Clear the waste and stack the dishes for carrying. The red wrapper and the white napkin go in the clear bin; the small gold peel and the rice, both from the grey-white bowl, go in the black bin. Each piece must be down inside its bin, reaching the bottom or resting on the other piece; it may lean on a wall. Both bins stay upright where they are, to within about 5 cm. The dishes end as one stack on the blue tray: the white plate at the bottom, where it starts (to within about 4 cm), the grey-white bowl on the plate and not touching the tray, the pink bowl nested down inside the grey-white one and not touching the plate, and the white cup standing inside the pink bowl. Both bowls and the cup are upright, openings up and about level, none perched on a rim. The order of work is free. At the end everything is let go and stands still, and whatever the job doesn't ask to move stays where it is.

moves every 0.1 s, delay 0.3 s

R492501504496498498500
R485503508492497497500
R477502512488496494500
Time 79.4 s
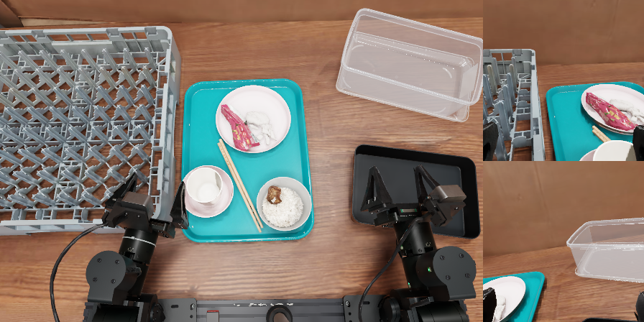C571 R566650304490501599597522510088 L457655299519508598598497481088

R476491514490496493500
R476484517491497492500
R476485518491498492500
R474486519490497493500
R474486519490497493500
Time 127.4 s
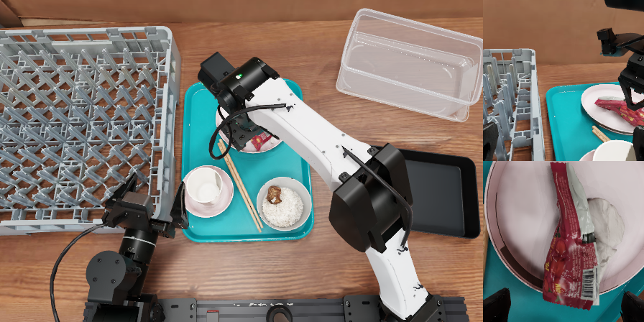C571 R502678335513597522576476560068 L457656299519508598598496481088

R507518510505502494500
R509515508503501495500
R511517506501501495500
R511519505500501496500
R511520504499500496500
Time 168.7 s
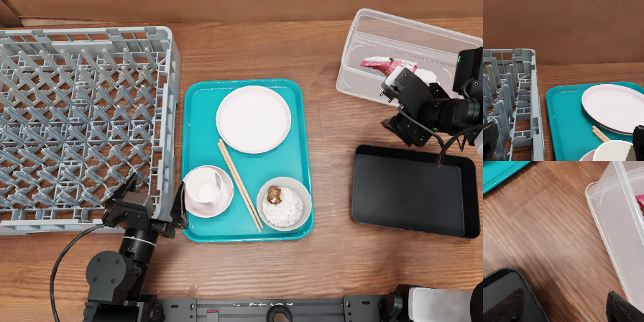C571 R572661335475585547564478574050 L457656299519508598598496481088

R470493472498503512500
R470494472498503513500
R470494472498503513500
R470495472498503513495
R471494473498503512495
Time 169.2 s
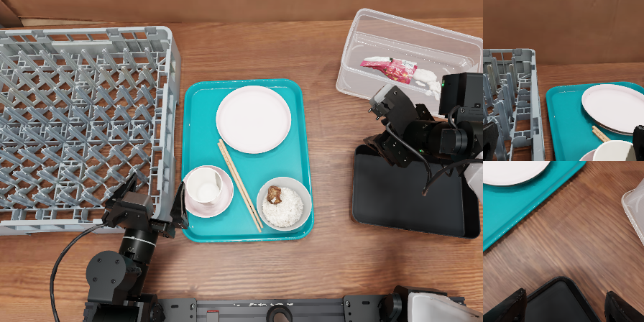C571 R562661324466583545569489572048 L457656299519508598598496481088

R471494472498503513500
R471495472497503513500
R471495472497503513500
R472496472497503512500
R471499472497503512495
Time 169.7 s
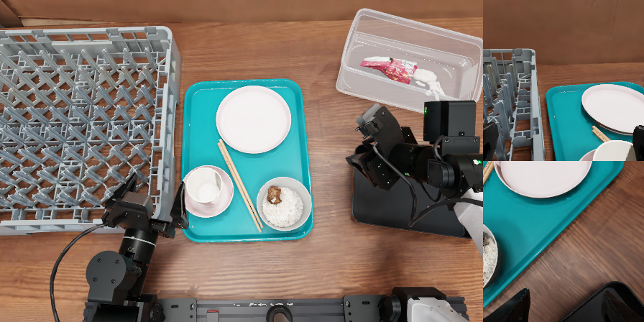C571 R552661313457579543572501570044 L457656299519508598598496481088

R471501473496503513495
R472509477496503512500
R475515482496503510500
R484513487496503507500
R491515492496504504500
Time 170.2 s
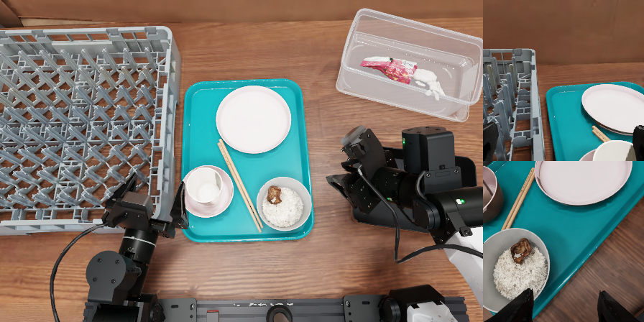C571 R540662303447574541572513569039 L457656299519508598598496481088

R494514497498503502500
R495516498498502500500
R497516498497502499500
R499515498497502498500
R499513499498502498500
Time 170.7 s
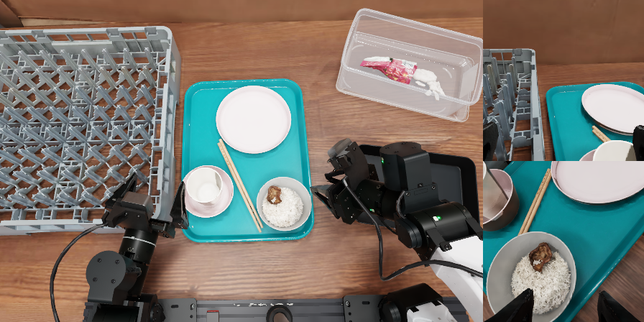C571 R534668300442571540571521567039 L457656299519508598598496481088

R500510499
R501502500501502500500
R501495501502501500500
R501495501
R501495501
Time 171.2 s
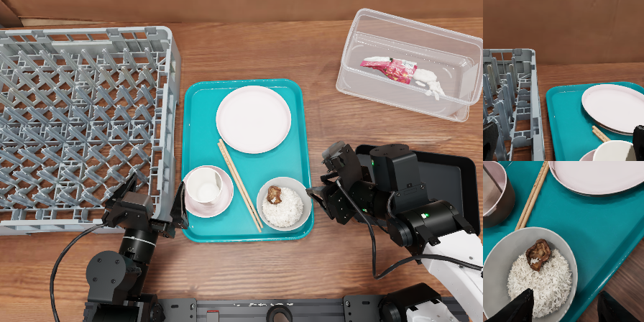C571 R533672300443573538572522566039 L457656299519508598598496481088

R501495501
R501495501
R501495501
R501495501
R501496501
R501498501
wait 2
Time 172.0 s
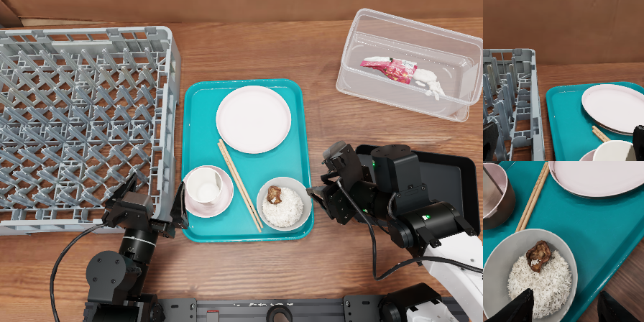C571 R533671300443572539572522566039 L457656299519508598598496481088

R499505502
R497512504
R494524504500500500495
R492539500496500499495
R492545496493501498495
R493542496493501498500
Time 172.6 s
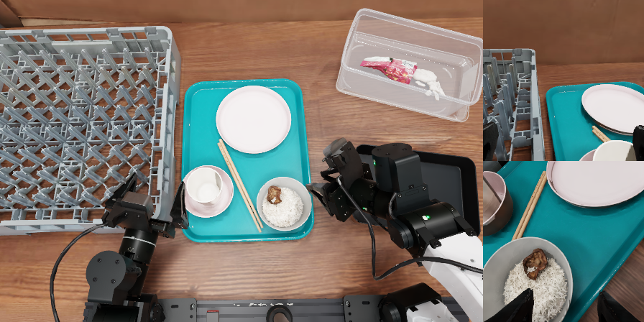C571 R532670303442570543572519567038 L457656299519508598598496481088

R496533496495501498500
R497529495495501498500
R497526495496501499500
R497525495496501499500
R498524493495501498500
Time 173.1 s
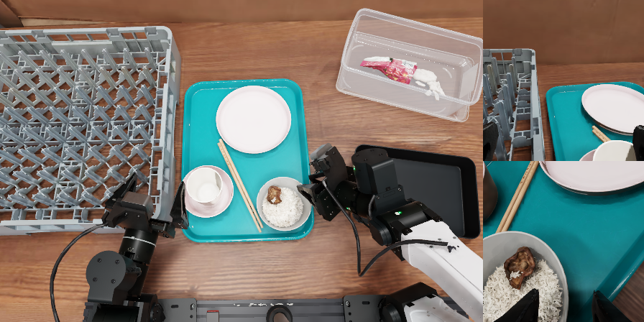C571 R529683304443571541572520566032 L457656299519508598598496481088

R498521493495500498500
R499517494496500499500
R500509496498500500500
R499502498499500501500
R499502498
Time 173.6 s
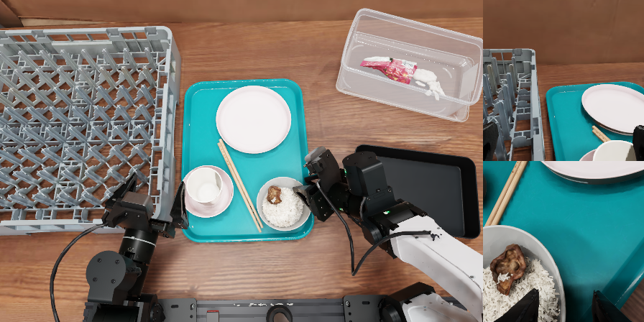C571 R528688305444572541573520566032 L457656299519508598598496481088

R499502498
R499502498
R499502498
R499502498
R500502498
R500502497
R500503497
R500503497
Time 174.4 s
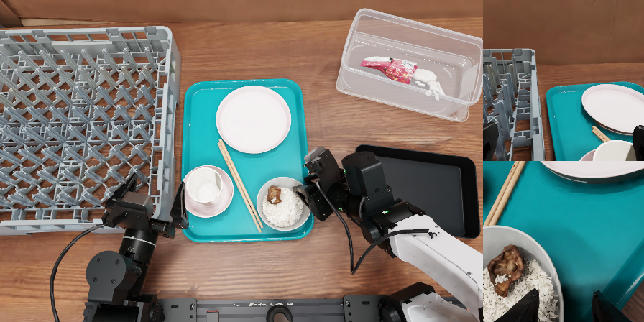C571 R528688305444572541573520565032 L457656299519508598598496481088

R500503497
R500503497
R500503497
R500503497
R500503497499499500476
R500503497499499500476
R500502497499499500490
R501503497
R501503497
R501503497
